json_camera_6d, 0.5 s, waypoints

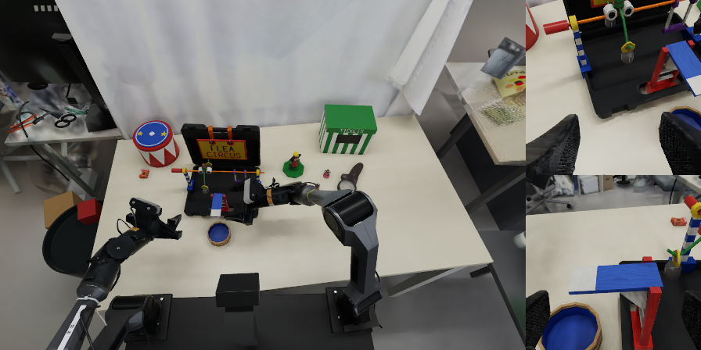R -105 92 903, -93 17 32, 4 -83 56, 97. L -282 121 821, 25 -26 93, 95 27 -18, 60. Camera 950, 0 -54 -84
{"right": {"position": [-0.105, 0.092, 0.903], "rotation": [-0.360, -0.532, -0.767, 0.042, -0.830, 0.556], "gripper": 0.097}, "left": {"position": [-0.282, 0.121, 0.821], "rotation": [0.207, -0.926, -0.316, 0.945, 0.272, -0.180], "gripper": 0.060}}

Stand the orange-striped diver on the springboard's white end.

{"right": {"position": [-0.053, 0.093, 0.914], "rotation": [-0.399, -0.617, -0.678, 0.225, -0.783, 0.580], "gripper": 0.069}, "left": {"position": [-0.282, 0.121, 0.821], "rotation": [0.206, -0.927, -0.315, 0.945, 0.271, -0.181], "gripper": 0.061}}
